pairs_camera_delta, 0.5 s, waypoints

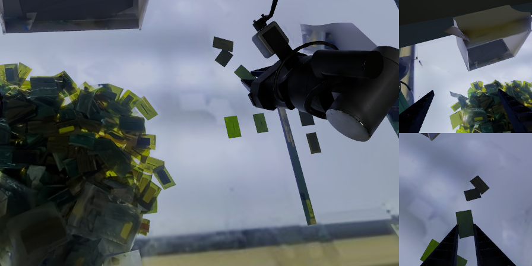R 91 -102 905, -53 -21 82, 73 -61 32, 24. L -314 -87 614, -5 -63 77, 95 20 22, 103. Camera 847, 24 -29 -93

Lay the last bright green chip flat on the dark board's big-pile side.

R: position x=+27 y=+60 z=-23 rotation rx=-2.0 ry=+2.8 rz=+12.5 grip=-6
